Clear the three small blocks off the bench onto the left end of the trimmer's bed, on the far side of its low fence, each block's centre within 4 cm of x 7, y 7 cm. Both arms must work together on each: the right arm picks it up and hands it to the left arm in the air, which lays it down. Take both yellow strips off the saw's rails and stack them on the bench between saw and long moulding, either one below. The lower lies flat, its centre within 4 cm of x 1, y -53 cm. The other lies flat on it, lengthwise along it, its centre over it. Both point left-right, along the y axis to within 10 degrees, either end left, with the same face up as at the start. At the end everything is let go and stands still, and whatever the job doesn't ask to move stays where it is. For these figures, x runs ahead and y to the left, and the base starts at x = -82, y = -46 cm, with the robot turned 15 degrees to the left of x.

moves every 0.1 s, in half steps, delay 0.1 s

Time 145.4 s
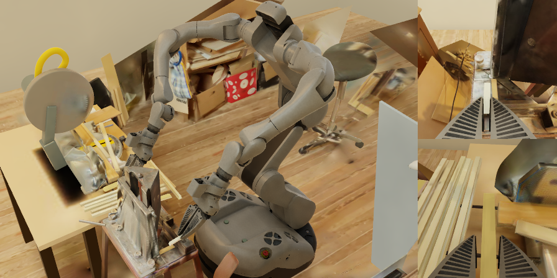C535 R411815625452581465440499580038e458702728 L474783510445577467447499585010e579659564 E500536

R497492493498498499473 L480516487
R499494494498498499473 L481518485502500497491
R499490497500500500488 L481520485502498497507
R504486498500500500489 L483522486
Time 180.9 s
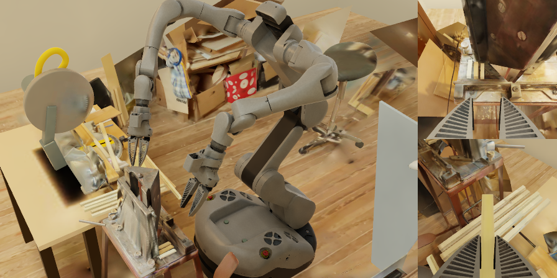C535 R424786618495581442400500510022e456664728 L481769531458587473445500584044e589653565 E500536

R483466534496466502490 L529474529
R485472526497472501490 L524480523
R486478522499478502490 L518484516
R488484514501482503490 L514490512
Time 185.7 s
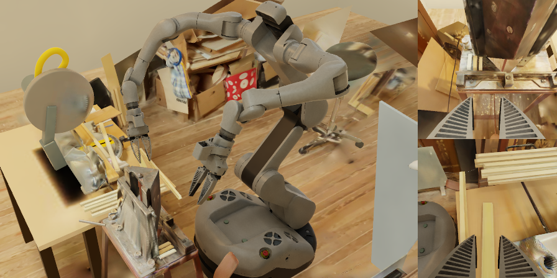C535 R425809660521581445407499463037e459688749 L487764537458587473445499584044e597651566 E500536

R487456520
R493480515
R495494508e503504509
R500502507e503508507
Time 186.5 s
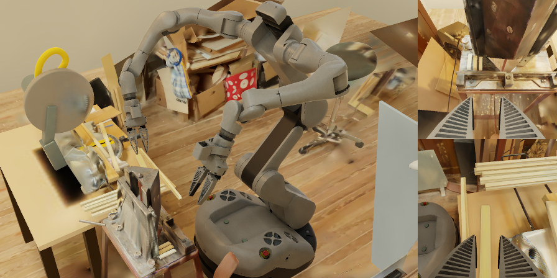C535 R424804662521581445407499463037e459685753 L487764537458587473445499584044e597651566 E500536

R501504506
hold
hold
hold
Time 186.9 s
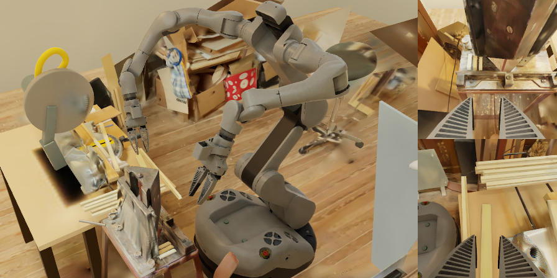C535 R424805662521581445407499463037e459685753 L487764537458587473445499584044e597651566 E500536

hold
hold
hold
hold
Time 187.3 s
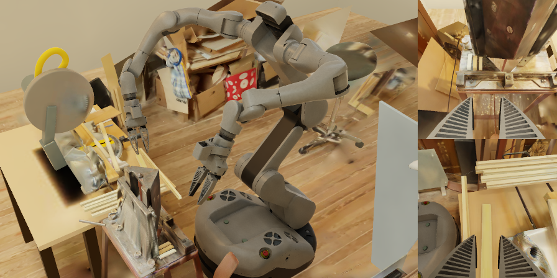C535 R424805663521581445407499463037e459685753 L487764537458587473445499584044e597651566 E500536

hold
hold
hold
hold
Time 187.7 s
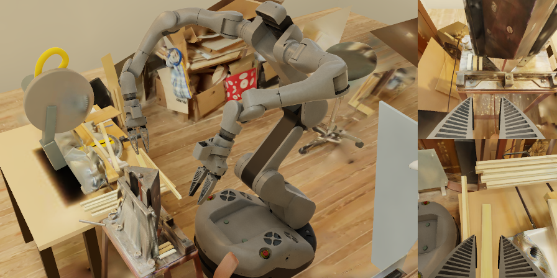C535 R424805663521581445407499463037e459685753 L487764537458587473445499584044e597651566 E500536

hold
hold
hold
hold
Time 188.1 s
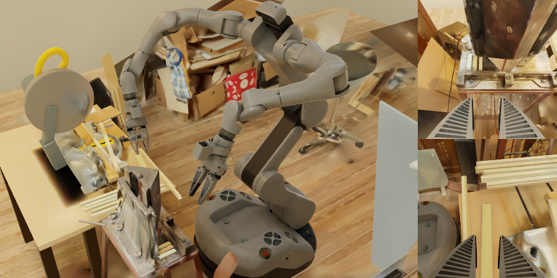C535 R424805663521581445407499463037e459685753 L487764537458587473445499584044e597651566 E500536

done
